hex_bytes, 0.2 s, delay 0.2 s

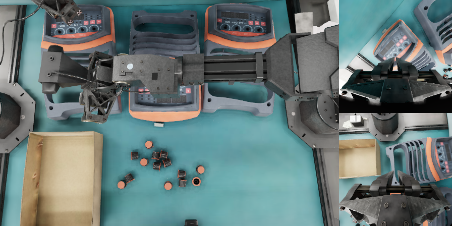R -194 548 158, -58 81 3, 4 0 100, 12. L -265 537 365, 3 100 4, 77 1 -64, 0. Camera 675, 1 98 20, 100 -1 0

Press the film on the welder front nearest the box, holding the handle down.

7D77FB848800800800D1980C7FD84D800800800FFF
